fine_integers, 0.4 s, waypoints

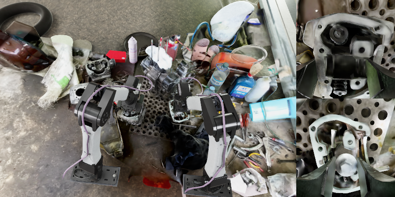R 410 -136 72, 51 0 -86, 4 -100 2, 39. L 372 149 83, 34 -6 -94, -20 -98 -1, 79. Camera -118 21 1012, 52 3 -85, 10 -99 2
41036,-13556,7231,30193,746,8329,3851,37241,14901,8341,30510,-3079,5379,7905

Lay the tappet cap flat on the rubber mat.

41494,-13256,10005,30266,815,8690,0,40081,14517,14039,29839,-2791,7631,3811
